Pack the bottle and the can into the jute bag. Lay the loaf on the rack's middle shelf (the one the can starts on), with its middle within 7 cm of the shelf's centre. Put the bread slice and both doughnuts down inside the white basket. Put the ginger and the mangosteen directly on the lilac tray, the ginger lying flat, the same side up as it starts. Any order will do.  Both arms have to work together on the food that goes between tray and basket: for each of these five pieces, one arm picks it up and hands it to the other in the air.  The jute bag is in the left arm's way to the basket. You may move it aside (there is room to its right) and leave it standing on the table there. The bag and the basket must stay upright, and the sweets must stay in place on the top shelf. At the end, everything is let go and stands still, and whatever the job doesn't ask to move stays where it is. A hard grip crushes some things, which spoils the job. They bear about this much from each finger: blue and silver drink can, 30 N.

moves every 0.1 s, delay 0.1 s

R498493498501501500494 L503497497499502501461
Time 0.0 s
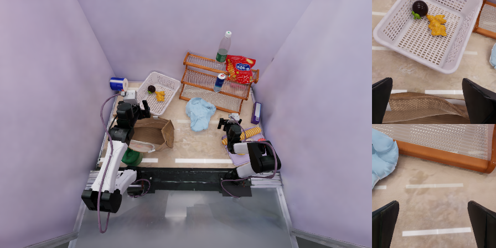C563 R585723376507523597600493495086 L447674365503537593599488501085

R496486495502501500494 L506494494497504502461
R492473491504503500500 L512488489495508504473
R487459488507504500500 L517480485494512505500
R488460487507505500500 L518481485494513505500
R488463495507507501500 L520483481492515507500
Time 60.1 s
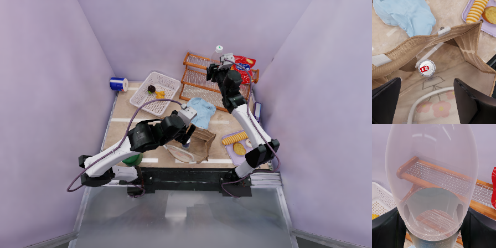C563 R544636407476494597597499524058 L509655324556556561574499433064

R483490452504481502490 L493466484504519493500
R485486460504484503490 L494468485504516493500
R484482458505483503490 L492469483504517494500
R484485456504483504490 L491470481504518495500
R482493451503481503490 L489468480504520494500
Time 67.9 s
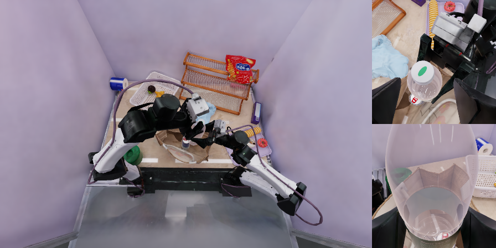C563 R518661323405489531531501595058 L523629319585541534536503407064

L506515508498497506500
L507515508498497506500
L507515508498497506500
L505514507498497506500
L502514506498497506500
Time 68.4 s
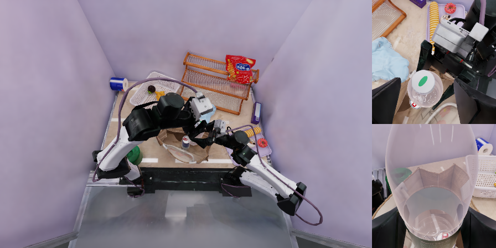C563 R518661323405489531531501595058 L526629320585541534536503407064

L500515505498497506500
L499515505498497506500
L499515504498498506500
L499515504498498506500
L499515504498498506500
L499515505498497506500
L499515505498497506500
L499514504498498505500
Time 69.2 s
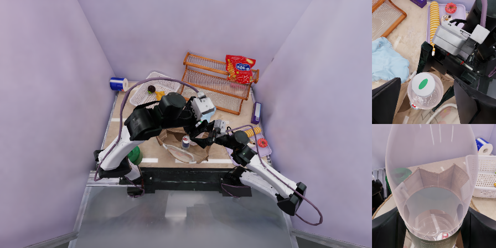C563 R518661323405489531531501595058 L526629321584542535537503407064

L500512504498498505500
L500512504498498504500
L500512504498498504500
L499511504498498504500
L499511503498498504500
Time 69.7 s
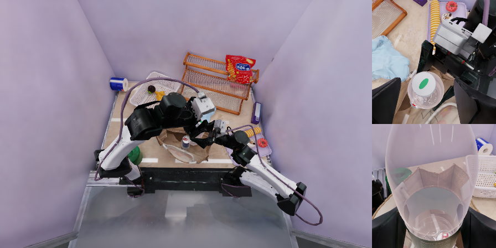C563 R518661323405489531531501595058 L526630321584543535537503407064

L499511503498498504500
L499511504498498504500
L499511503498498504500
L499511504498498504500
L499511504498498504500
L499511504498498504500
L500511503498498504500
L499511503498498504500
L500510503498498504500
L500510503499498504500
L500509504499498503500
L500508503499499503500
L500507503
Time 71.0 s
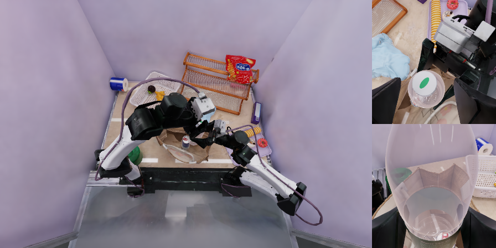C563 R518661323405489531531501595058 L526630321583544535537503407064

L500507503
L500507503
L500507502
L500506502
L500505502
L500505502
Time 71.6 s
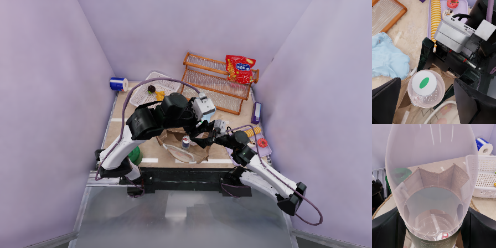C563 R518661323405489531531501595058 L526631321582545535537503407064

L500504502
L500504502
L500504502
L500503502500499501460
L500503502500499501460
L500503502500499501469
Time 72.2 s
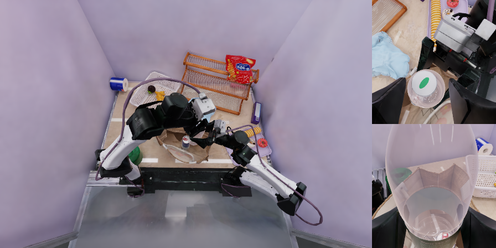C563 R518661323405489531531501595058 L526631321582545535538504407041

L500503502499499501491
L500503502499499501492
L500503501499499501492
L500503501
L500503501
L500503501
L501503501
L501503501
L500503501
L500503501
L500503501
L501503501
L501503501
L500503501
L500503501
L501503500
L501503500
L501503500
L500503501
L500503501
L500503501
L501503500
L501503500
L501503500
L500503501
L500503501
L500503501
L501503500
R500500500500500500528 L501503500
R500500500500500500528 L501503500
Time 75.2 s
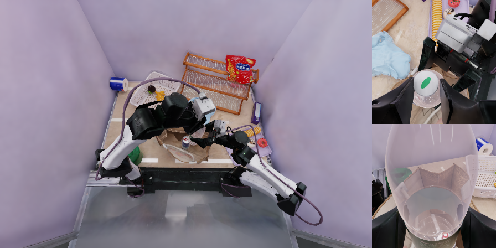C563 R518661323405489531531501595058 L526631321582545535538504408029

R500500500500500500523 L500503501
L500502501
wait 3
R503503503499501499500
R505506507498503498500
R510500508498504498500
R515495507498504498500
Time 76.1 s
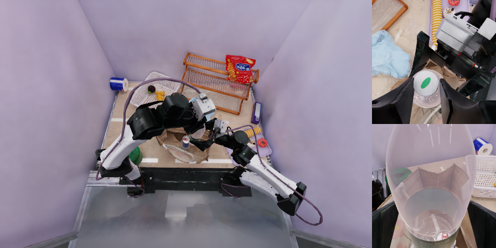C563 R518661323406489531531501595085 L526632321582546535538504408029

R525486501500504499500
R531475493502502501500
R535470485503500502500
R537471483
R536482485499501498500
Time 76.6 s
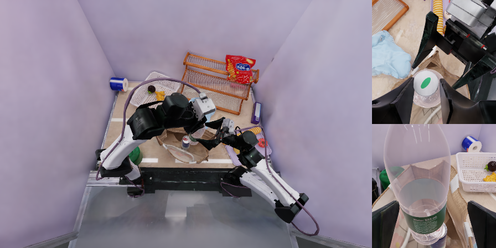C563 R528657324408489537537501593085 L526632322581546536538504408029

R533494485495502495500
R531505488490505492500
R531515492485508490500
R531523497481510488500 L503503501
R530526500478512488500 L505505503500500499490
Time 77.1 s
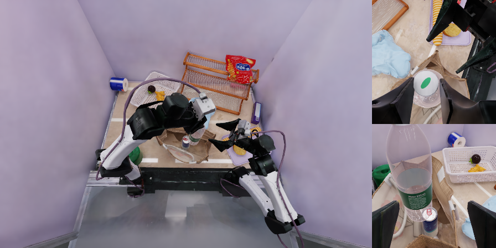C563 R541653322411492546546502589085 L526632322581546536539504408029

R530529501476512488500 L511510508500500497490
R530530501475512488500 L517512512500500495490
R531531500475513488500 L517508512501500491490
R531530496475512489500 L515502512503500488490
R530528491477512490500 L509503509504500487490
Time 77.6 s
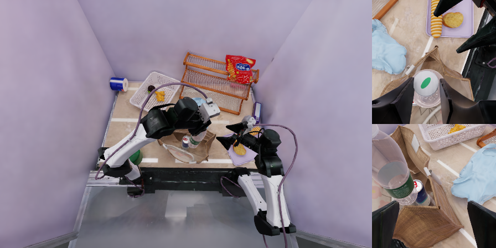C563 R555662325425519564566517573085 L531646324578553533539501408029

R530525490478512490500 L505505506505501487490
R528525489479511491500 L503507505505501487490
R529525491480512490500 L503509505505501488490
R530529493480513490500 L505511505506500488490
R530531493480514489500 L505512505506500489490
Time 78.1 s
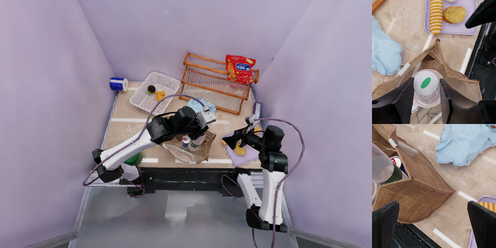C563 R567671325441543568581525554085 L531660325579552533538500408029

R532534495481515489500 L505511505505500489490
R534534496481515489500 L505508506506500489490
R526524497487511491500 L506495506506500489490
R526527497486511491500 L505489506505500489490
R527531497485512491500 L505484506505500490490
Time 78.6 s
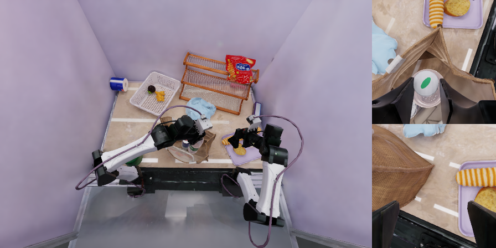C563 R578681326461563567592523532085 L531674325579551533538500408029

R522527496487510493500 L502484505505500491490
R526531497485512493500 L501484504504500492490
R528532498484513492500 L501482504504500493490
R523526497487511494500 L500480504504500493490
R526528498485513493500 L500481504503500493490
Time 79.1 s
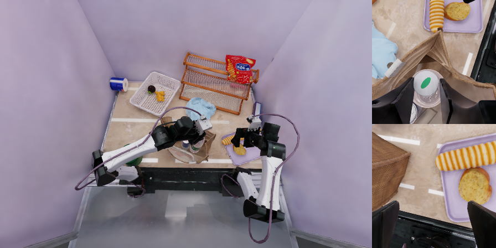C563 R586690326475575561597518518085 L532675325581548534538500408029

R529529499485515492500 L500482504503500494490
R523523499488512494500 L500482503503500494490
R526526500488514493500 L500482503503500494490
R529527502487515492500 L500482503503500494490
R524521501490513493500 L500482503503500494490
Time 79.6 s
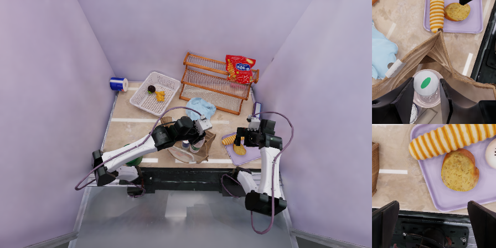C563 R595702326491588547600510501085 L532675325581548534538500408029

R523525501491512494500 L500482503503500494490
R521526500493511494500 L500482503503500494490
R518524499494510495500 L500483503503500494490
R515524499496508497500 L500486502503500495490
R511520500498505498500 L501491501502501497490
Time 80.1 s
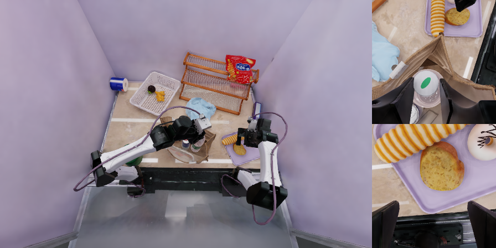C563 R602712327503593537599501489085 L532672326582545535539500408029

R508519499499504499500 L501497501
R506515500
R505513500
R505510499
R504510499
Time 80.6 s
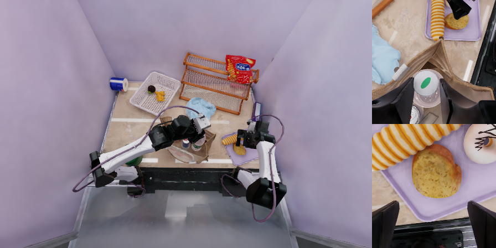C563 R604718327505593536599500486085 L532670326583543535539500408029

R503510498
R502511498
R502510497
R502507498
R502504498
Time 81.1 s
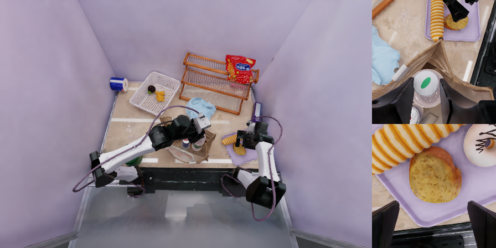C563 R605721327506593536599500485085 L532670326584542535538500408029

R502503497
R501502496
R501503496
R501503496
R501503496
R501503495
R501503495
R501503495
R500502495
R500502495
R500502495
R500502495
R500502495
R500502495
R500502496
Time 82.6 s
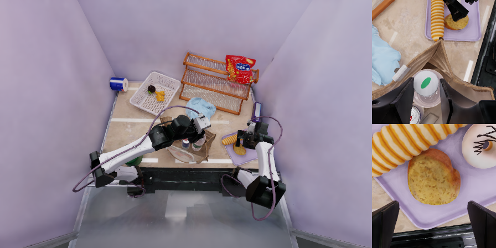C563 R605721327506593537599499484085 L532670326584542535538501407029

R499502496
R499502496
R499502497
R498502497
R498502497
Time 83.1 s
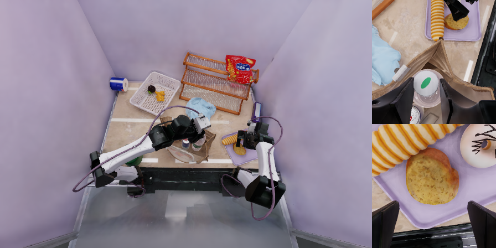C563 R606722327507593537599499484085 L532670326584543535538501407029

R498501497
R498501497
R498501497
R497506498 L500503500
R497510498 L500506500
R496519499499498501500 L500514500
R496525503500497501500 L499521499
R498528506501497500500 L499525499
R500526508503497500500 L499521499
R501516510504498500500 L500510500
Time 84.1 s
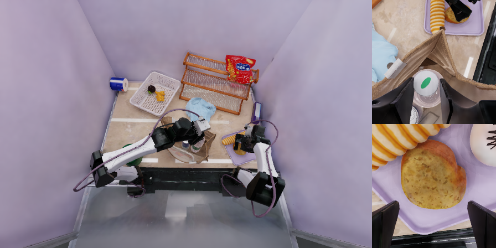C563 R605730324505595532599500485085 L532677326583545534538500407029

R501512511505498499500 L500504500501499496490
R501509512505498500500 L500500500502499496490
R500511509504498500500 L499502500501499497490
R500510507503499500500 L498501500
R500507507503499501500 L498501499
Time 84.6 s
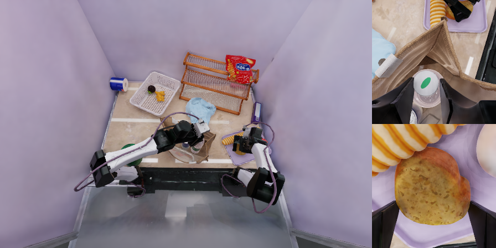C563 R605737324505594532599499486085 L533683326583545534538500407029

R500505507503499501500 L497502499
R500505507503499501500 L497505499
R499504506503499501500 L497503499
R499502505 L497503499
R499500505 L496502498
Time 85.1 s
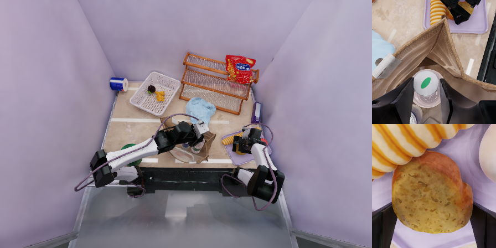C563 R605739325505594533599499487085 L533685326583543534538501407029

R499500505 L495502498
R499500505 L494502498
R499500505 L494502498
R498500504 L494502498
R498500504 L494502497
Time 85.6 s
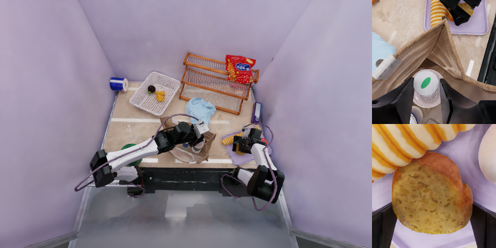C563 R606739325505594534599499487085 L534685327584542535538501407029

R498500504 L495502497
R498500504 L495502498
R498500504 L496502498
R498500504 L496502498
R498500503 L496502498
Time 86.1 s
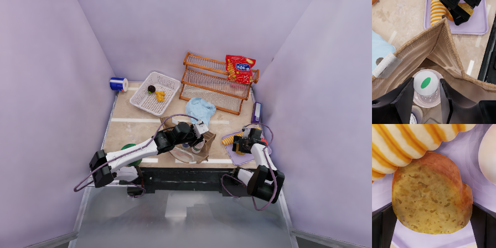C563 R606739326505594534599499487085 L533685326584542535538501408029

R498500502 L496502498
L496502498
L496502498
L497502499
L498502499
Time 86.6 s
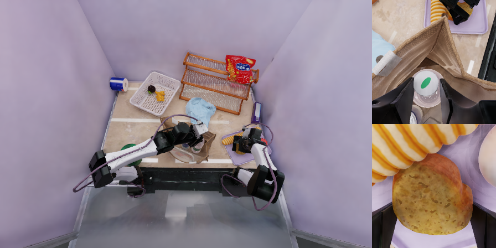C563 R605739326505594535599500487085 L533685326584542535538501408029

L498502500
L499502500
L499502500
L499502500
L498502500
L499502500
L499502500
L499502499
L499502499
R500500500500500500475 L499502499499500501524
R500500500500500500475 L499502499499500501524
R500500500500500500482 L499502499499500501520
R500500499500500500485
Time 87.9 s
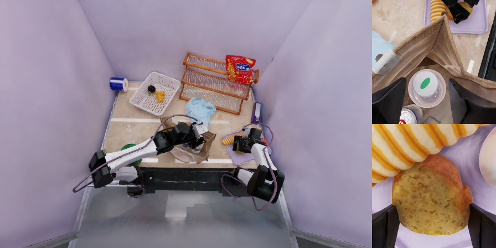C563 R605739326504593536599500487076 L532685326584542535538501408051

R500500499500500500485
R500500499500500500485
hold
hold
hold
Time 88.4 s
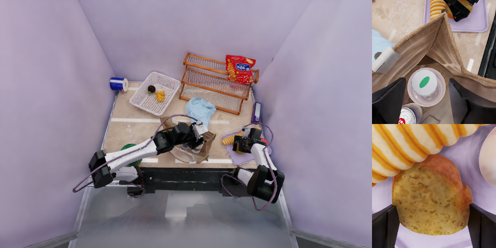C563 R605739326504593536599500487076 L532686326583543534538500408052

R500495502501500499490 L500496501
R501489504502500499490 L500492501
R501480505503500498490 L500487501
R502471505504501498490 L501480501
R501459505503501498490 L502470501
R500450506503501498490 L502465502502500497500
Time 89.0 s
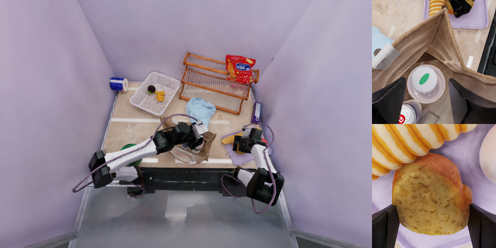C563 R605736326504593537599501488076 L531685325583545534538500408052

R495450504500500499490 L501462501
R489454499497498500490 L500461500
R480463504497493502490 L494459502498499499500
R475469511499489503490 L490459504496498499500
R469475518503485504490 L478468509490496499500
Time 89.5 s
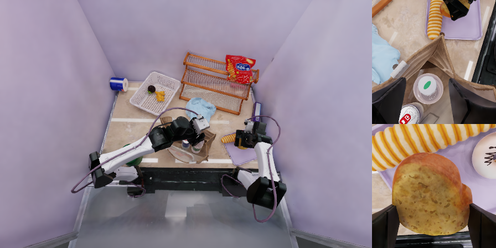C563 R601720330501591541600502494076 L531671326584542536539500408052

R466478523505483505490 L470478510485495499500
R473480521506486504490 L472489507485496500500
R473479523507485503490 L470489504483497498500
R472478524508484503490 L469485503482498496500
R473479524508484503490 L471483503483498495500
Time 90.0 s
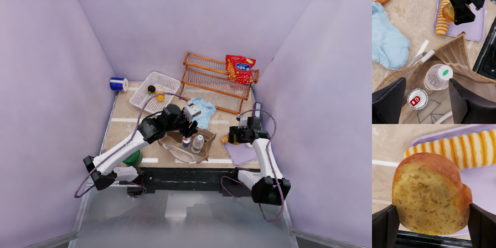C563 R589716336486589543599509513076 L520664333580547538549486414052

R470477527509482503490 L469483506481496494500
R468475530510481504490 L471486505479497494500
R473477527509484503490 L478489502482499494500
R470478528510482504490 L482497508480498494500
R466479527510480504490 L488508512477498495500
